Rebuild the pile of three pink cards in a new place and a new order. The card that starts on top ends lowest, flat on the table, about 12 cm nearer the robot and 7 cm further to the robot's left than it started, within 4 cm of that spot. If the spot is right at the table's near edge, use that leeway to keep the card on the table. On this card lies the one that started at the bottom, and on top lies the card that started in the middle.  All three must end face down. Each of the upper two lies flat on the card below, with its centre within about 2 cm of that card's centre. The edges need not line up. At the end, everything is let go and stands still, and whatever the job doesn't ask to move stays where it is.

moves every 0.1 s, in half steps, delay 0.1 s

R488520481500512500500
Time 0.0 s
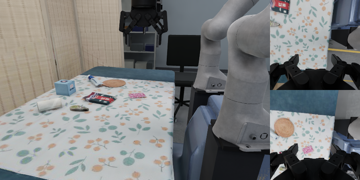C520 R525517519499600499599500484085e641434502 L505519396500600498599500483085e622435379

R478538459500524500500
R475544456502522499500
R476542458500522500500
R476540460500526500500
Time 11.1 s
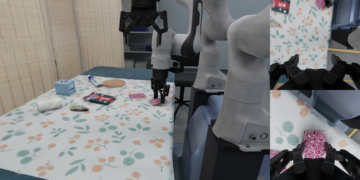C520 R529590455500600500540500408053e577433491 L505519396500600498599500483085e622435379

R497508499
R496510501
R497508499
R496500495
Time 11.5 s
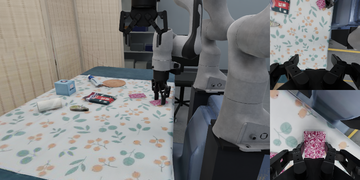C520 R530592455500600500540500408053e576434490 L505519396500600498599500483085e622435379

R495498498e507500491
R496498500e507500491
hold
R497498499
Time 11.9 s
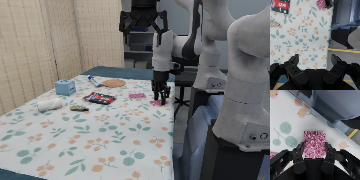C520 R530592455500600500540500409053e576434489 L505519396500600498599500483085e622435379

R496498501
hold
hold
hold
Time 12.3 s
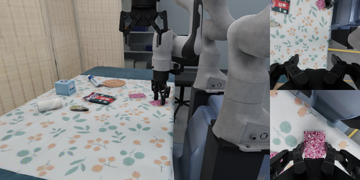C520 R529592455500600500540500408053e576434489 L505519396500600498599500483085e622435379

hold
hold
hold
R500498500500498500533
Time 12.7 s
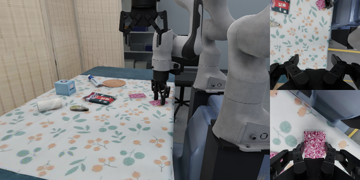C520 R529592455500600500540500408053e576434489 L505519396500600498599500483085e622435379

R500498500500500500533
R500494500500500500531
R502492499500500500522
R479490519500504500513
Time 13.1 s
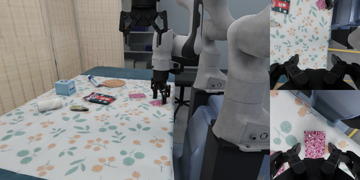C520 R529591455500600500540500409081e576434490 L505519396500600498599500483085e622435379

R456492536500508500500
R437496549500510500500
R462500529
R468504523499504498500
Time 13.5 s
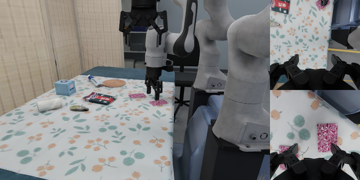C520 R520589463500600500535501406085e575434493 L505519396500600498599500483085e622435379

R458502531499508498500
R438502545500508500500
R458504531
R474506516500504500500
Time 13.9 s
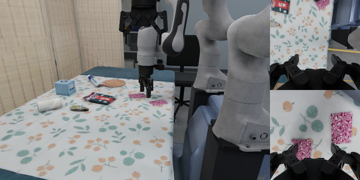C520 R511590470500600500530500405085e572435495 L505519396500600498599500483085e622435379

R475506518500506500500
R465506526500506500500
R472508521
R481506512500502500500
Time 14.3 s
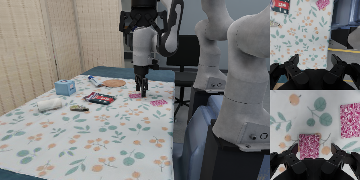C520 R506591474500600500526500404085e569436495 L505519396500600498599500483085e622435379

R484504508
R485504512500504500500
R486504509
R491502505
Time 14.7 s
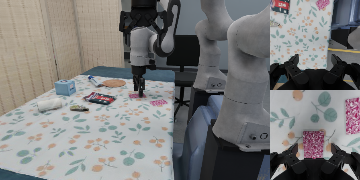C520 R503591476500600500524500403085e567437496 L505519396500600498599500483085e622435379

R496508501
R498514501
R496516500
R496508500
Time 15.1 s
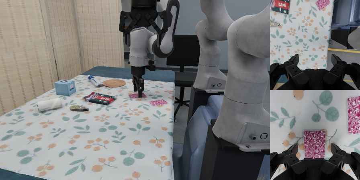C520 R503593476500600500524500403085e566438496 L505519396500600498599500483085e622435379

R496502500
hold
hold
R498500501500500500460
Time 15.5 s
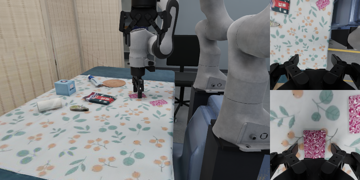C520 R503593476500600500524500403085e565438495 L505519396500600498599500483085e622435379

R498500501500500500460
R498500501500500500462
R500500500500500500471
R500502500500500500480
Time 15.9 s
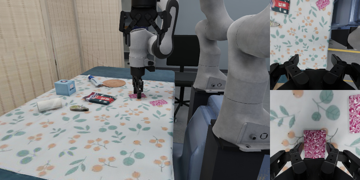C520 R503592476500600500524500403054e565438495 L505519396500600498599500483085e622435379

R500502504500500500490
R501502502500500500491
R503502501500500500491
hold
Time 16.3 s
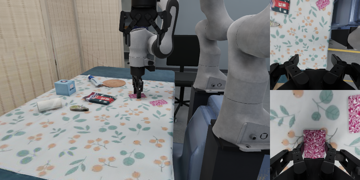C520 R502592476500600500524500403053e566438496 L505519396500600498599500483085e622435379

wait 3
R503496501
R503488501
R525484482499496498490
R545484462499492498490
R561488447500490500490
R536494469
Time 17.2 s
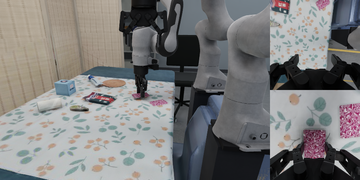C520 R510590470501600500529500404053e570436495 L505519396500600498599500483085e622435379

R531496475501496502490
R537496469500492500490
R556494451500490500490
R540494465
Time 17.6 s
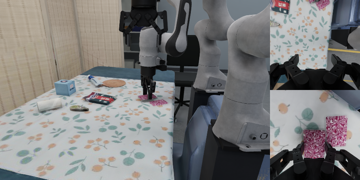C520 R519589462501600500535500406053e574434493 L505519396500600498599500483085e622435379

R526498479501496502490
R523502483501494502490
R532502473500494500490
R528500477
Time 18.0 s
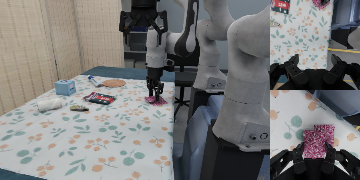C520 R525589458500600501539500408053e577433492 L505519396500600498599500483085e622435379

R518498485498498501490
R515498488
R515498488500498500490
R510498488
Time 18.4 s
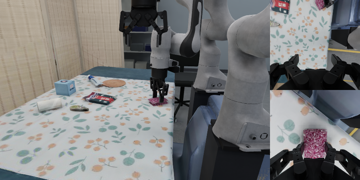C520 R528589455500600500540500408053e578433491 L505519396500600498599500483085e622435379

R505498492
R503504497
R500510500
R500512500
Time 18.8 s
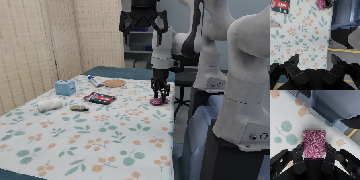C520 R529590454501600500540500408053e578433490 L505519396500600498599500483085e622435379

R497510499e498506484
Re503502486
R500500496
hold
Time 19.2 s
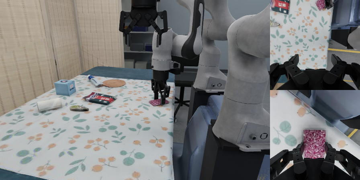C520 R529591454501600500540500408053e578434488 L505519396500600498599500483085e622435379

hold
hold
hold
R500500500500498500533
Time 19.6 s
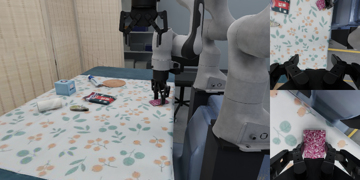C520 R529591454500600500540500408053e578434488 L505519396500600498599500483085e622435379

R500498500500498500533
R500488500500500500531
R500476500500500500522
R500446500500500500513
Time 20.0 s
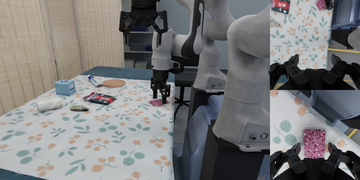C520 R529589454500600500541500409081e581432490 L505519396500600498599500483085e622435379

R503426501
R505410502
R505408502
R504430500
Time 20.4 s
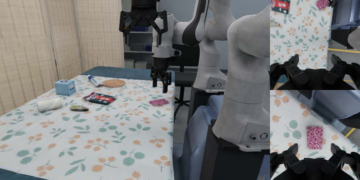C520 R529572454500600500540500409085e593428499 L505519396500600498599500483085e622435379

R503450501
R504482500
R502496499
hold
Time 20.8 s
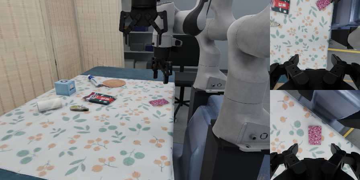C520 R529566454500600500540500409085e601426503 L505519396500600498599500483085e622435379

hold
hold
hold
hold
hold
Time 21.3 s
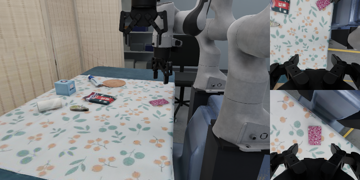C520 R529566454500600500541500409085e601426503 L505519396500600498599500483085e622435379

hold
hold
hold
hold
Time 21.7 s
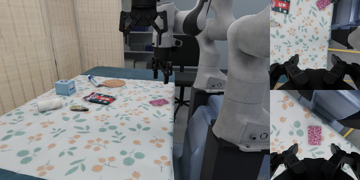C520 R529566454500600500541500409085e601426503 L505519396500600498599500483085e622435379

hold
hold
hold
hold
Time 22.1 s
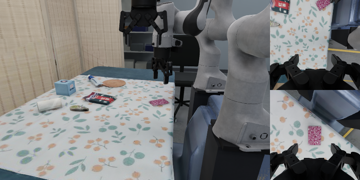C520 R529566454500600500541500409085e601426503 L505519396500600498599500483085e622435379

done
